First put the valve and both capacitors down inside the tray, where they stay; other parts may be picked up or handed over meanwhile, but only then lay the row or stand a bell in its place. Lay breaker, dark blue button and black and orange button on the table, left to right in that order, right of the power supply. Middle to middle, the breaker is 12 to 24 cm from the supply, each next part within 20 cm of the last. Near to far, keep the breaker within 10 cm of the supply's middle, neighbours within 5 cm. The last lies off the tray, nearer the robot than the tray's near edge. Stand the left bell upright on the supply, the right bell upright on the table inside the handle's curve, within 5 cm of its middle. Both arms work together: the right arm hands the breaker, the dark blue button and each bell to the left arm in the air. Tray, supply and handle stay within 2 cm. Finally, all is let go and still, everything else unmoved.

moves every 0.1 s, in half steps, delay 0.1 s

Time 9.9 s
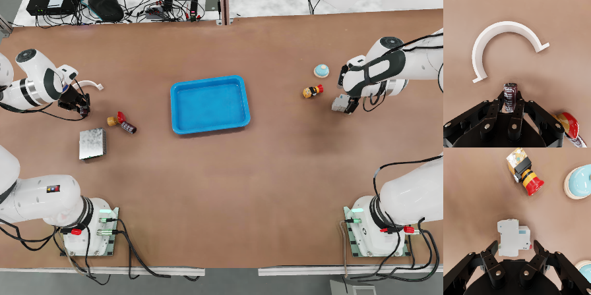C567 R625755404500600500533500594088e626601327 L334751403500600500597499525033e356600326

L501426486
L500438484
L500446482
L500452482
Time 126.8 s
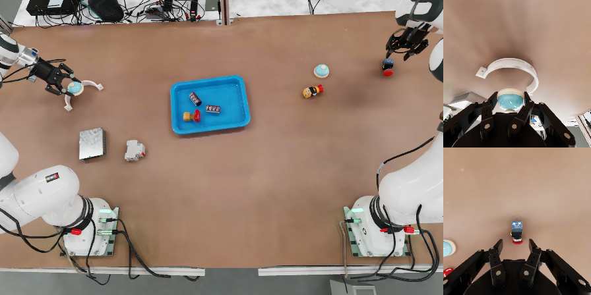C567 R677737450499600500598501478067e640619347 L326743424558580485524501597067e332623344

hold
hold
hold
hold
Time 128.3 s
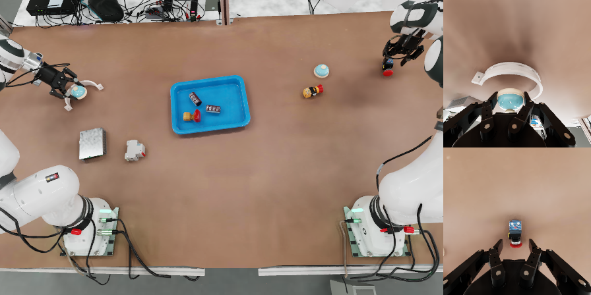C567 R677745448501600497598499479067e640622350 L327750423559580484525501597067e332626346

R495546507505494503500 L502540506
R494536508505494503500 L502528509
R495528509505494503500 L501522510
R495518509507494505500 L501516510
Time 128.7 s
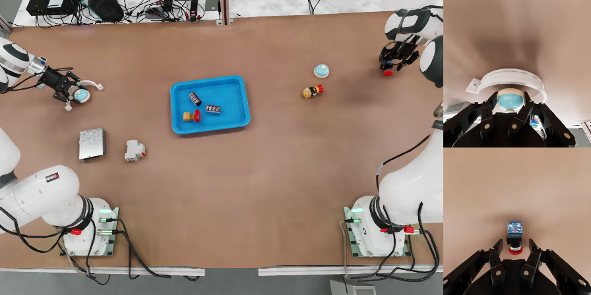C567 R677752448502600497598498479067e640625353 L327754422559579484525501597067e331628347

R495512509507494505500 L501512510
R495506509507494505500 L499512511
R495504509507494505500 L501510510
R495502509507494505500 L501510510
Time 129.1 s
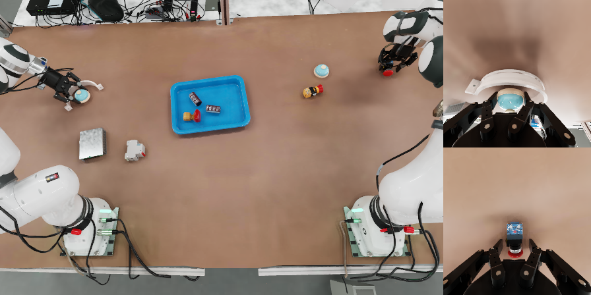C567 R678754448502600497598498479067e640626353 L327755422558579484525501597067e331629347

R494502508507494505500 L501510510
R494502508507494505500 L501510510503498500514
R494502508507494505500 L501510510503498500513
R494502508507494505500 L501510510503498500513
R495502507507494505500 L501510510503498500508
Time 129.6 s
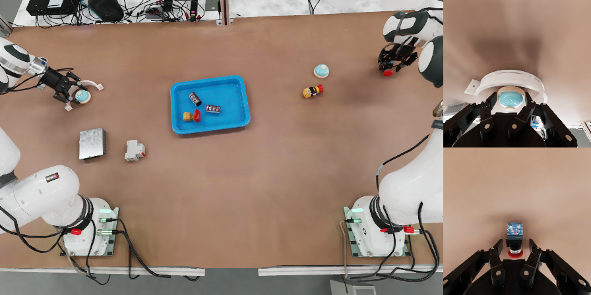C567 R678754449502600497598498480067e640626353 L327755423558580484525501597076e331629347

R494504502504496505500 L501510510
R494504499 L501510510
R496502498 L501508510
R494502499 L501508510
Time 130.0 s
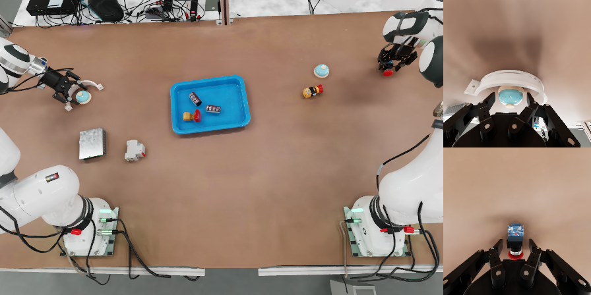C567 R677754449502600499598498481067e641626353 L327755423558580484525501597080e331629347

R496502498 L501508510
R496502498 L501508510
R496500498 L501508510
R496500498504500505460 L501504507
R496500498504500505460 L501498504
R496500498503500503460 L500482503
R495502497501498504460 L500468503
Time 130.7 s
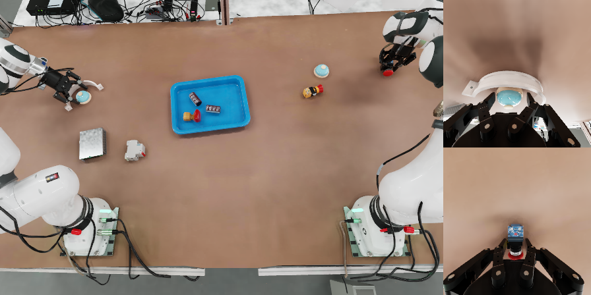C567 R678754450502600499598498481044e641626353 L327756424559580485524500597080e331629347

R493502498501498504461 L501448502
R493502498501498504461 L503428497
R495502497501500504461 L504408492
R495502497 L505396488
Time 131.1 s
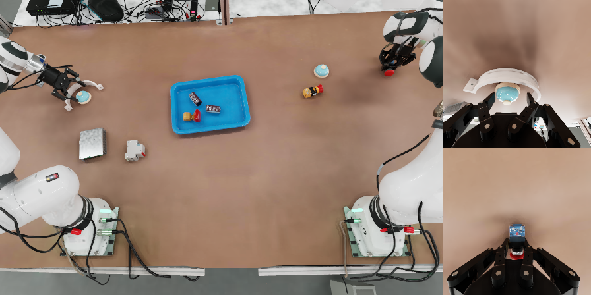C567 R678754450502600499598498482039e641626353 L327752425558580486525499597080e331628347

R495498497 L504408486
R495496497 L503424482496496501500
R495486497 L503452479493496501500
R493476498 L504472476493496501500
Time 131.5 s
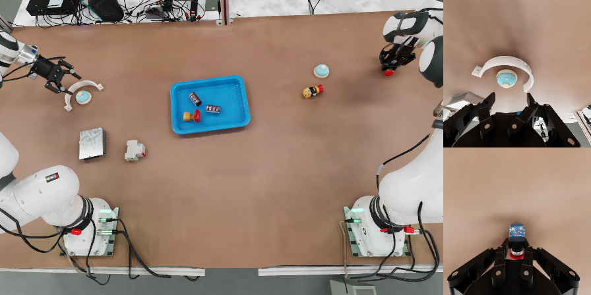C567 R678754450502600499598498482039e641626353 L327740427558580487526497597080e333623344

R495458497 L504484473493496501500
R493444495 L502488475493496501500
R494426492 L502486475493496501500
R494418490 L504486476493496501500
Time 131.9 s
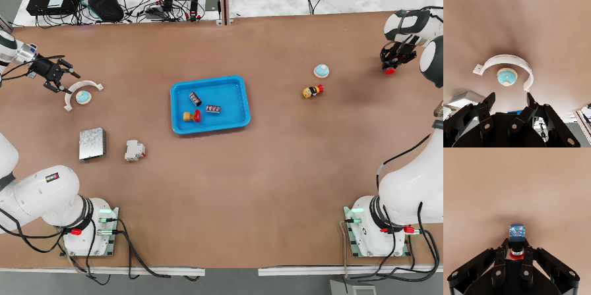C567 R678751451502600500598498482039e641625353 L327739427559580487525497597080e333622344

R494428487 L504486476493496501500
R496436485 L504486476493496501500
R498448486 L504486476493496501500
R500456484 L504486476493496501500
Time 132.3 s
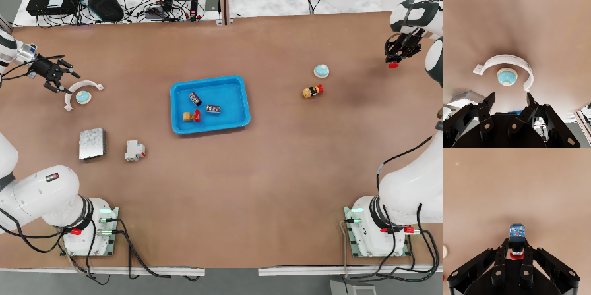C567 R677742451500600501598500482039e640621350 L327739427559580487525498597080e333622344

R502460483 L502486480
R502462483 L502486483
R502466483 L501490489
R503466485 L502494493
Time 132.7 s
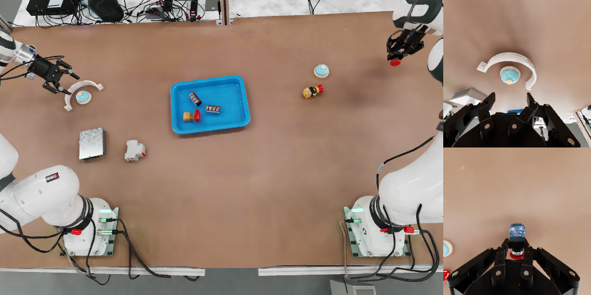C567 R677738451500600501598500481039e640620348 L327738425559579486524500597080e333621343

R503466485 L502498496
R503466485
R501472486
R501476486
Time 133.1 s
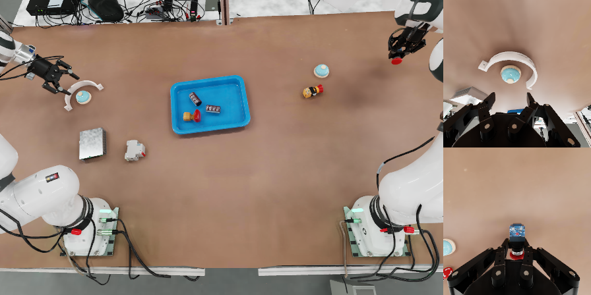C567 R676736451500600501598500481039e640619347 L327738424559579486523500597080e333620342

R503480485
R503484485
R503484485
R503484485
R503484485
R503484485
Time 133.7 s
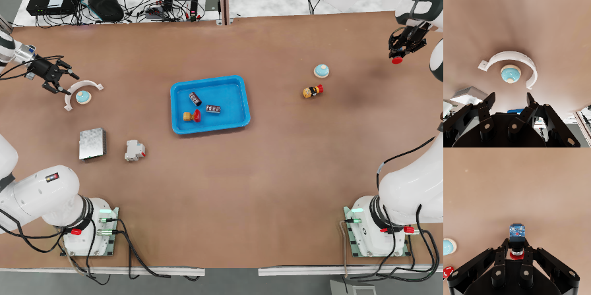C567 R676735451500600501598501481039e640618347 L328737424559579486523500597080e334620342

R503484487
R501488492
R499494493
R498500494
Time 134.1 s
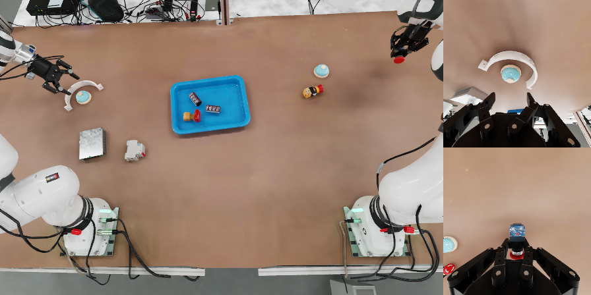C567 R677733450500600500598500481039e640617346 L328737424559580486523500597080e334620342

R498502494
R498504494
R498504494
R498504494
R499502496
R499502496
R497502497
R497502497
R497502497
R496494495500498500490 L500492500
R495488497 L500484500
R479472491500492500490 L507462499
R463460487500488500490 L516442497
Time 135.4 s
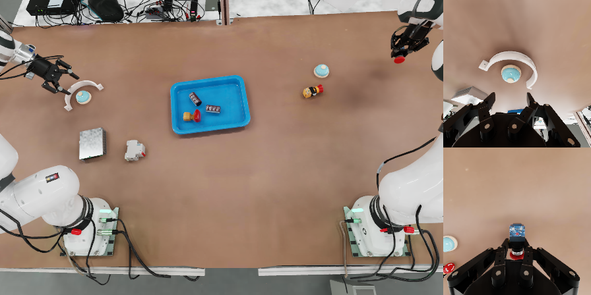C567 R677732450500600499598500482039e640617346 L327737424558580486524500597080e334619342

R438458479500484500490 L539432494
R419460471501480502490 L556432489
R420470470501482502490 L559444487
R416478468501480502490 L574456485
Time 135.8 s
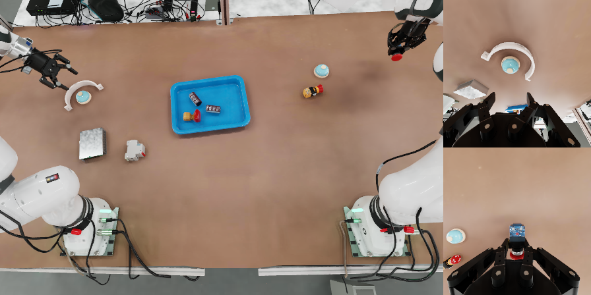C567 R669727448500600499599499489039e637613342 L332728424558580485524501597080e337615339

R416486468501478502490 L585464486
R411490468503476500490 L595468489
R435494479503482500490 L571478495
R434496480504482502490 L574482498505496496500
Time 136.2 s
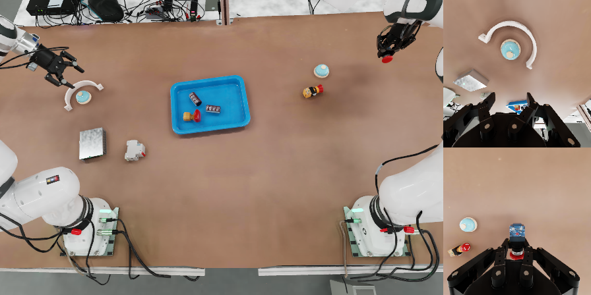C567 R656724443500600498600500499039e633608337 L343722421557580483526503597080e342609335

R432496481504480502490 L580484499505494496500
R422498479506478501490 L592484498505494496500
R437498485506482501490 L577486501505494496500
R431496482506480501490 L581486500505494496500
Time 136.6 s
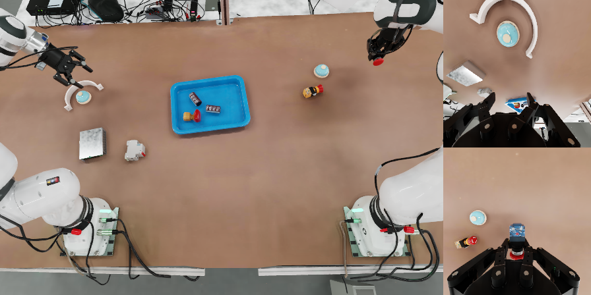C567 R646724440500600498600500508039e631606334 L353721420557581482526503596080e347606332

R428496479506478501490 L584486500505494496500
R418496477506476501490 L594488500505494496500
R436496483506480501490 L577490501505494496500
R433496483504480502490 L581490500505494496495
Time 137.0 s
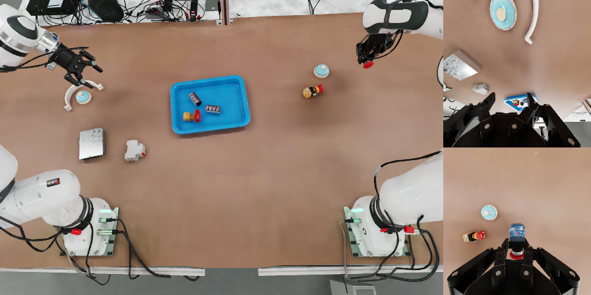C567 R635724437500600498598500517039e629603331 L365720418556581483526502596080e351603330

R431494482504478502490 L584488500503494495495
R419496481504474502490 L594486500503494495495
R436496486506480501490 L575488502503494495500
R432496484506478501490 L579488501505494496500
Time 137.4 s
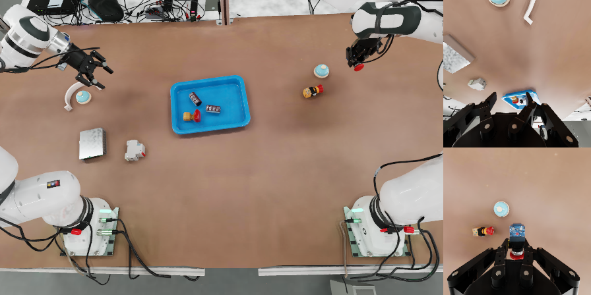C567 R624724433500600497596501528039e626602328 L377719417557581482526502596075e354601327

R429496484506476501490 L582488502505494496500
R418496480504474502490 L594486500505494496500
R436496486504480502490 L577488501505494496500
R433494486506478501490 L579486501502494496500
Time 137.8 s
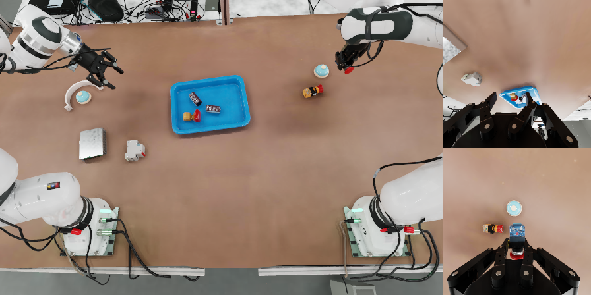C567 R614724430500600497593501538039e624601326 L388718416557581483527502596075e358600326

R430494485506476501490 L582486502502494496500
R419494481504472502490 L593484503503494495500
R434496487504478502490 L576488504503494495500
R433496486504478502490 L581488503505494496500
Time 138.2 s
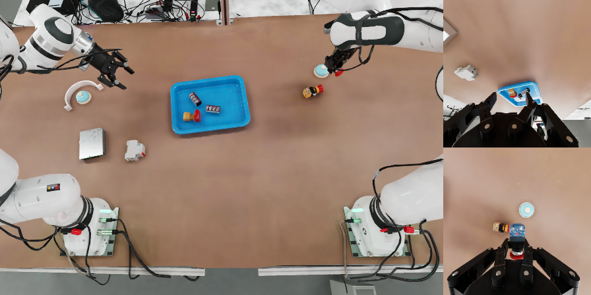C567 R603723427501600498588501548039e622600324 L400717414557581483527502596075e361599324

R430496485504476502490 L584486500502494496500
R419494481504474502490 L594484500502492496500
R434494487504480502490 L577486501503494495500
R430494485504478502490 L579486501503494495500
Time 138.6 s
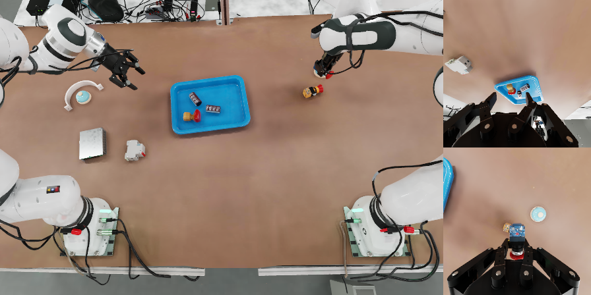C567 R592723424501600497582501558039e620600323 L411717413556581483527502596075e364598323

R429494484504476502490 L582486502503494495500
R419494481504474502490 L595484501502494496500
R436496486504480502490 L578484503502494496500
R430496485504478502490 L581484503502494496500
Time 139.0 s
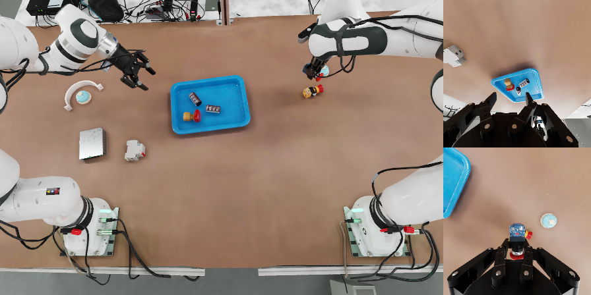C567 R582723420501600498575501566039e618600322 L423716411556581483527502596075e367598323

R428494485504476502490 L583484503503494495500
R416494484503474503490 L595484504502492493500
R431494490504480505490 L578484505502494493500
R428496492503480503490 L582486504501494494500
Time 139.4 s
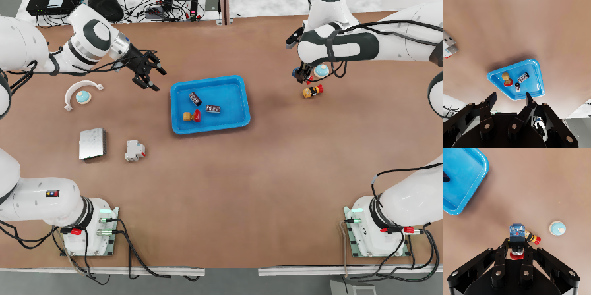C567 R571723416501600498567501574039e616600322 L434715410556581484527501596075e369598322

R425496495503478503490 L587486508501494494500
R411496494503474503490 L600486507501494494500
R426498499503480503490 L586486512501494492500
R421500499503480503490 L591488515501494492500
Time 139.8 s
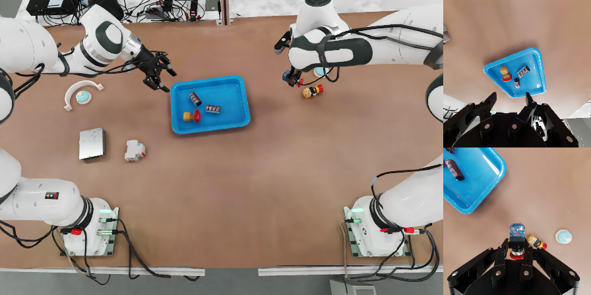C567 R561722413501600499559500581039e614600321 L445714407555582484526501596075e372598322

R416504500500478503490 L595490520499494493500
R405506499500476503490 L606492521498494491500
R422508503500482503490 L592496522498494491500
R418508501498482501490 L593500524498496491500
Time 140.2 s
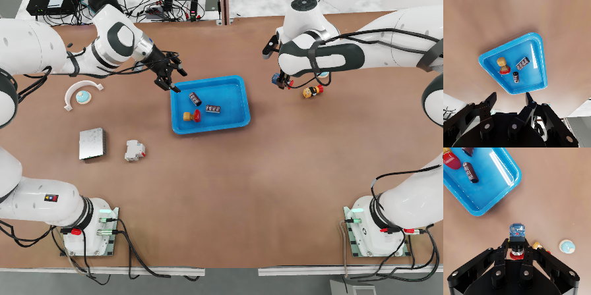C567 R551721410501600500550499586039e611600321 L456713406555582485526500597075e375598322

R413508499498480501490 L594502525498496491500
R401508497498478501490 L604502525498496491500
R390508493497476503490 L610502525496496493500
R387510493497476503490 L610504525498496494500
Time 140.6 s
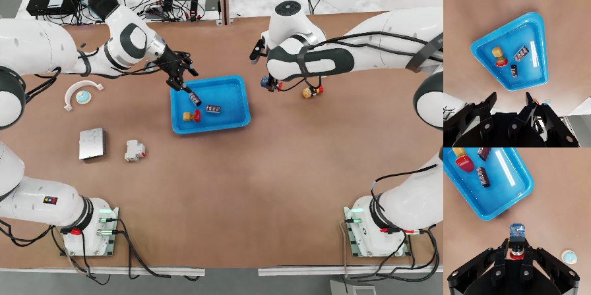C567 R540722407501600501542499591039e608602323 L467712405556582485525500597075e378600324

R399510498497480503490 L596506527498496494500
R403510500497480503490 L588508531498496494500
R409512503497482503490 L581508531498498494500
R421510506497486503490 L568508532
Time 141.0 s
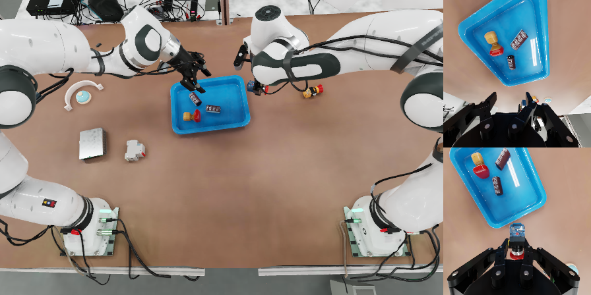C567 R527722404501600500532499595039e603605325 L479712404557581485525500597075e382602327

R427510506497488503490 L561508532
R435510507497490503490 L554508530
R441510508498492501490 L548508530
R450508508498492501490 L542506528
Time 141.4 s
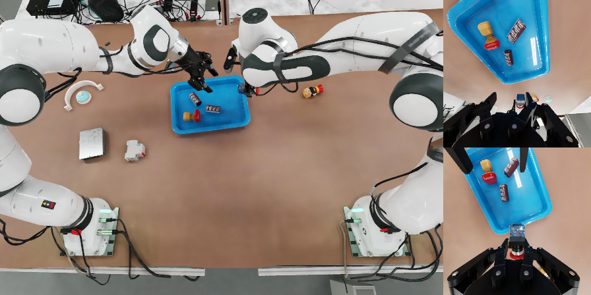C567 R519723403501600500527499596039e600608328 L485713405557581485526500597075e384605330

R454508507 L536506527
R458508509 L532506528
R460508508 L529506528
R460508508 L527506527
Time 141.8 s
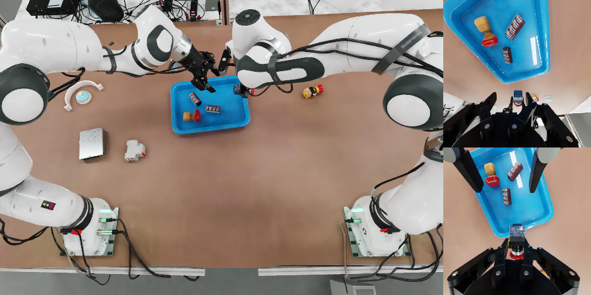C567 R514723402502600501524499597039e597610329 L487713405557581485526500597075e385606331

R465508508 L527504527
R467508507 L525504526
R468508509 L522504526
R472508507 L522504526
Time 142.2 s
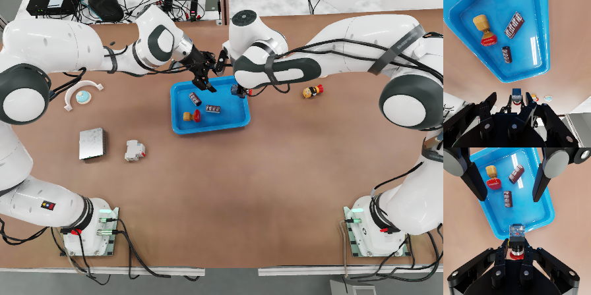C567 R512723402502600501523499597039e596611330 L488713405557581485526500597075e385606331

R475508508 L521506525
R478506508 L521506525
R478506508 L521506525
R480506507 L521506525
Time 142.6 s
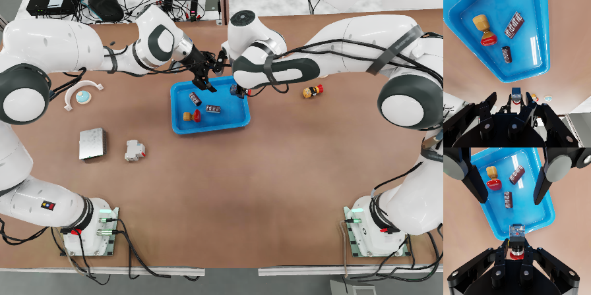C567 R511724402502600500523499597039e596611330 L488713405557581485526500597075e385606331

R480506507 L521504525
R480506507 L519504523
R480506507 L516504516
R480506507 L512502511
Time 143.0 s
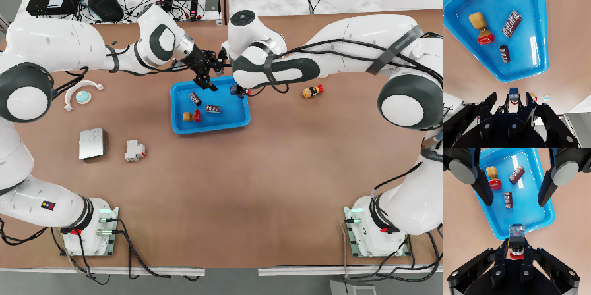C567 R511723402502600500523499597039e596611330 L490714407558580485525500597075e386607333

R482506507 L509500508
R487506506 L508498506
R493504504 L507498505
L507498505
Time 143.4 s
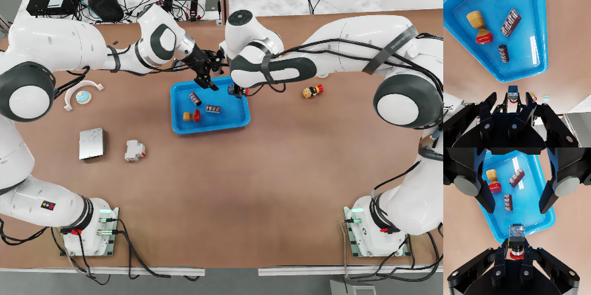C567 R509724403501600500523500597039e595613331 L490714408558580485525500597075e386608334

L505498506
R504496499 L504500505
R504496499 L504500505
R504496499 L504500505
R504496499 L504500505
